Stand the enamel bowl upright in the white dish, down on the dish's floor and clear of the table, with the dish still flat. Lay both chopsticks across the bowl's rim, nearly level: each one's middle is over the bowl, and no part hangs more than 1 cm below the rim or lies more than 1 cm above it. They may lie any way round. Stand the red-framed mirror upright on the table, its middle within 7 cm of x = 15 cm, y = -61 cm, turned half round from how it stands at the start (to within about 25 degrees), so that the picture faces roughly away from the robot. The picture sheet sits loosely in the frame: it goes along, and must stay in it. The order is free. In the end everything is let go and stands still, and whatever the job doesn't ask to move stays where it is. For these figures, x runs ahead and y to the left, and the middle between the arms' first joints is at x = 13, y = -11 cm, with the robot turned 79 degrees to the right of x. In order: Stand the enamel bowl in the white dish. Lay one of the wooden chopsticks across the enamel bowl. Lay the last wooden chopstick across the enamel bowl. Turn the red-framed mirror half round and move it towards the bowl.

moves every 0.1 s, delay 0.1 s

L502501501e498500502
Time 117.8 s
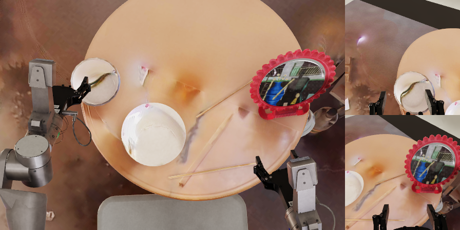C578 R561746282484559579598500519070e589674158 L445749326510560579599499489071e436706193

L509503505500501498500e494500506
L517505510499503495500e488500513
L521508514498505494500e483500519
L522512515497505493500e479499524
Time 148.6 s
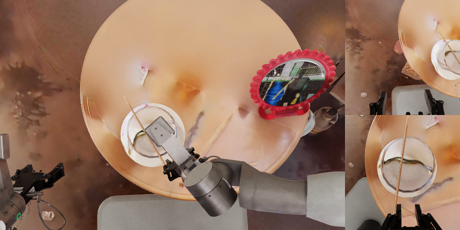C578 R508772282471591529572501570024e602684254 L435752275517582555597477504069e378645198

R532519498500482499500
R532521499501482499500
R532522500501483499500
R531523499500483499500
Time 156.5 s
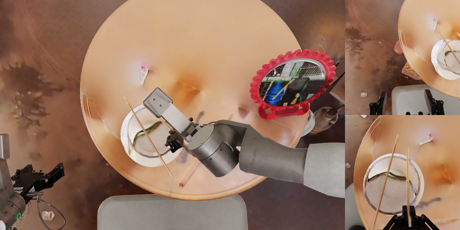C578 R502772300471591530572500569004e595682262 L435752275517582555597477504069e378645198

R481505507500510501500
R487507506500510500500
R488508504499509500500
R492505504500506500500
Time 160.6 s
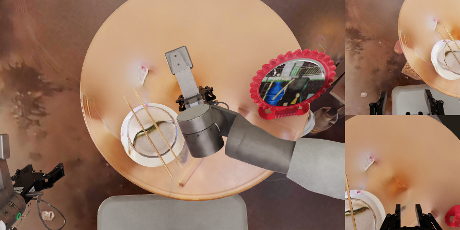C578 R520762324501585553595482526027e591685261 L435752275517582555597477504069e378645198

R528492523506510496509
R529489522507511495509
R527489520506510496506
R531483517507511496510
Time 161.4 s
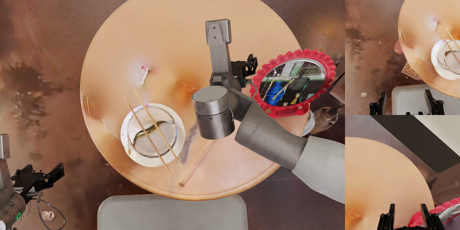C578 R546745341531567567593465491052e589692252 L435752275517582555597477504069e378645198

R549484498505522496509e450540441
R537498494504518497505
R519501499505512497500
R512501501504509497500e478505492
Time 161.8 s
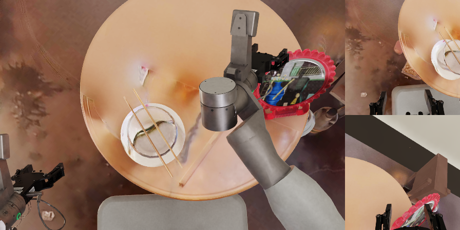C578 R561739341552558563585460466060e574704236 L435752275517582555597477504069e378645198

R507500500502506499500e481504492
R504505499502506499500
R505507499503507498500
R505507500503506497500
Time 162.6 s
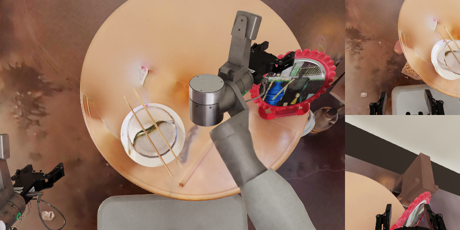C578 R566741341566549557575459448060e561705234 L435752275517582555597477504069e378645198

R502504500503505498500
Re491500498
Re493500496
R499503499
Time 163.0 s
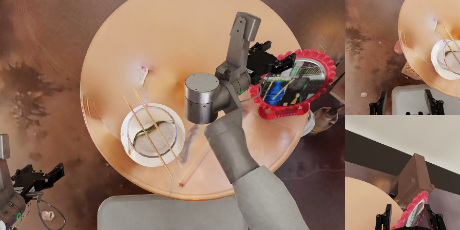C578 R566742341569546556572459444060e558705235 L435752275517582555597477504069e378645198

R500502499
hold
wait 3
R503506500
R507511501
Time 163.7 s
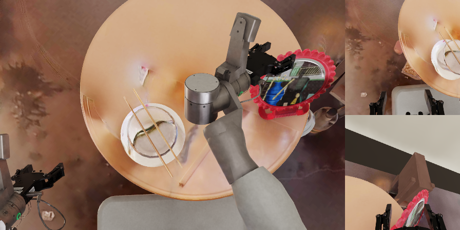C578 R566743341569546556572459444060e558705235 L435752275517582555597477504069e378645198

R511514501
R513514501
R511513500
R510511500e499501496
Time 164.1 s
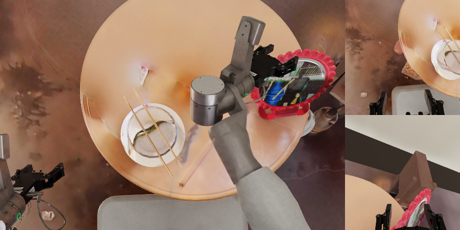C578 R570748341569546556572459444060e560705234 L435752275517582555597477504069e378645198

R508510500e498501496
R506511499
R504507499499500500495
R504504500500500500495
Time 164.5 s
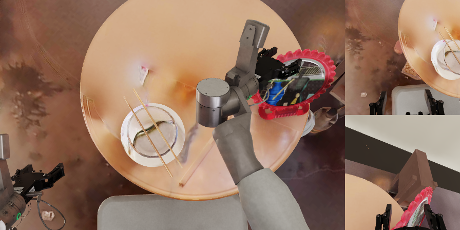C578 R573752341569546556572459444059e560705234 L435752275517582555597477504069e378645198

R503502500500500500492
R502501500500500500492
R501501500500500500492
R501500500500500500492
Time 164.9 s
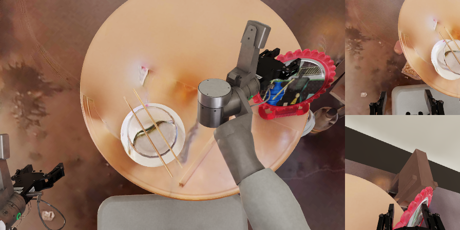C578 R573752341569546556572459444048e560705234 L435752275517582555597477504069e378645198

R500500499500500500492
R500500499500500500492
R499501498500500500492
R498501498500500500492
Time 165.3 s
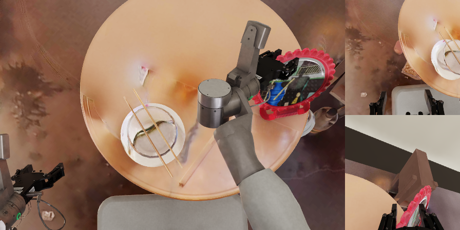C578 R573752341569546556572459444037e560705234 L435752275517582555597477504069e378645198

R498500497500500500492
R496499496500500500492
R495500495500500500492
R495500495500500500492
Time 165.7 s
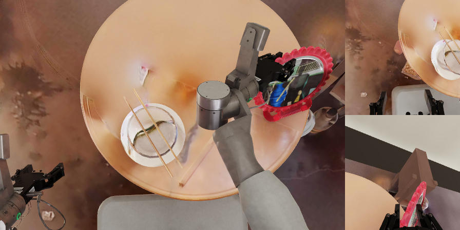C578 R572752340569546556572459444027e559706232 L435752275517582555597477504069e378645198

R495499494500500500492
R495499493500500499492e494501491
R496500493500500499492e494501491
R496502493499500501492
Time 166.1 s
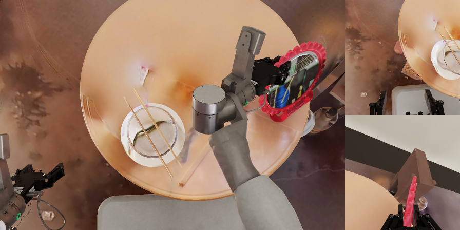C578 R570752337570546556572459444016e558706230 L435752275517582555597477504069e378645198

R497501494500500501493
R498500494500500500494
R498500493500500500495
R498500495500500500495
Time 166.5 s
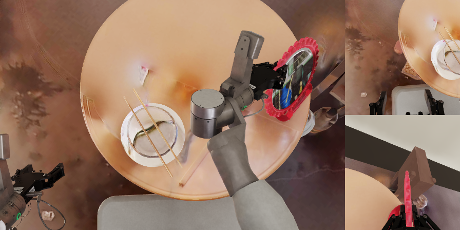C578 R569752335569546556572459444011e557706228 L435752275517582555597477504069e378645198

R498500497500500500495
R499500499500500500506
hold
hold
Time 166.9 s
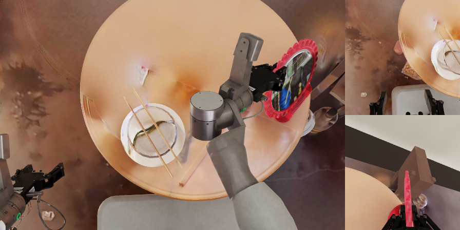C578 R569752335569546556572459444011e557707227 L435752275517582555597477504069e378645198

R499497499500499500490
R499494499
R496491499500495500490
R493488499501491500490
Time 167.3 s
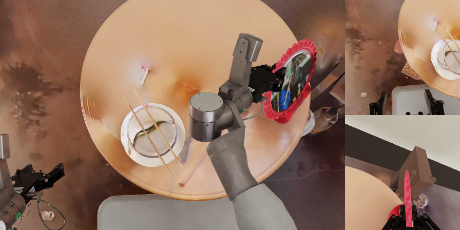C578 R568750334567547557574459447011e560707225 L435752275517582555597477504069e378645198

R489489496501486500490
R486491494500482499490
R486493493500481499490
R487493494501481499490
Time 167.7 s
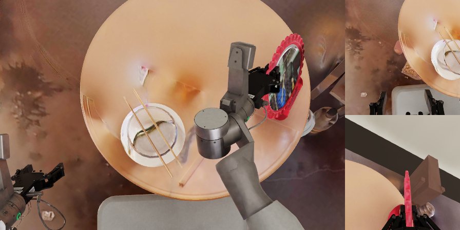C578 R562748333551547572585459466011e569708218 L435752275517582555597477504069e378645198

R488494494501481499490
R488496494501481499490
R489497494501481499490
R489497495501481499490
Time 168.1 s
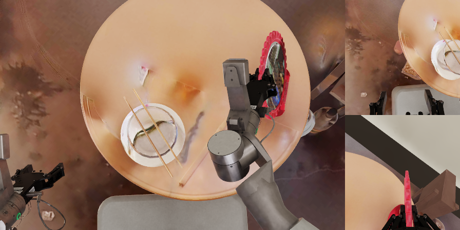C578 R555747330529547583591460491011e584705213 L435752275517582555597477504069e378645198

R490497495501481499490
R490497495501481499490
R491497496501481499490
R492497497501481499490
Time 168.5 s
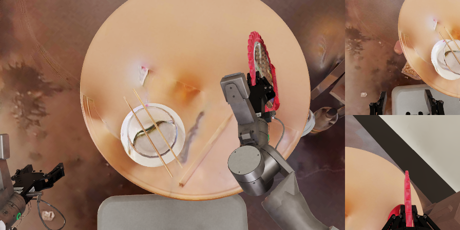C578 R550747328505547588590460516011e599699212 L435752275517582555597477504069e378645198

R493496497501481499490
R493497497501481499490
R493496499501481499490
R493496500501481499490
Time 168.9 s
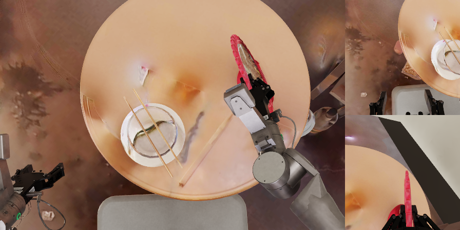C578 R546747326480547586582460541011e611691214 L435752275517582555597477504069e378645198

R493496501502481500490
R495498501502481499490
R496499502501482499490
R496497503501482499490
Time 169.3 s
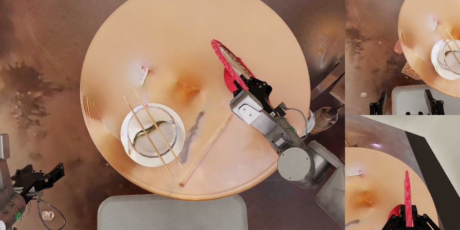C578 R541747325456547577568461562011e619684219 L435752275517582555597477504069e378645198

R496497504501482499490
R496497505501482499490
R496497506502482499490
R496497506502482500490
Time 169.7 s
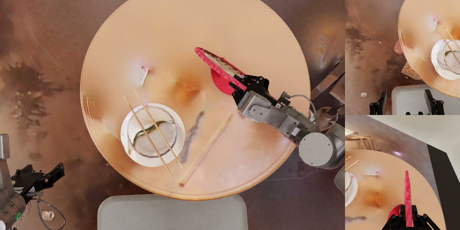C578 R538747325437546562548460578011e621681225 L435752275517582555597477504069e378645198

R496498507501482500490
R495498508501482499490
R493498510502482500490
R493499511502482501490
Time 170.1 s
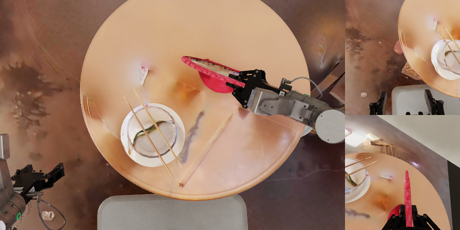C578 R535747325422546542524460589011e618681233 L435752275517582555597477504069e378645198

R493500511501482500490e481503533
R493500512501484500490e479502534
R496498511501490500490
R496498510501492500490
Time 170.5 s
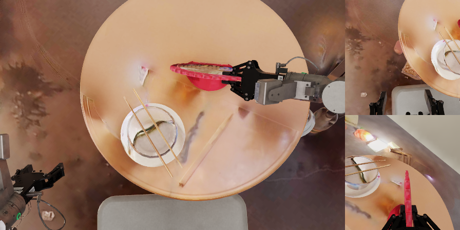C578 R533749328415547523503460591011e611683244 L435752275517582555597477504069e378645198

R495499507501491501490
R494499508501491501490
R496499507501493501490
R496498507501492501490
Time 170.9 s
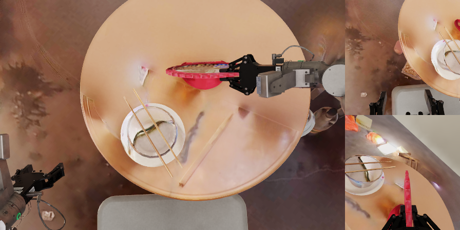C578 R531750329412546512491459591011e605683252 L435752275517582555597477504069e378645198

R495499507500491500490
R496498508500495500490
R498496506
R500497503
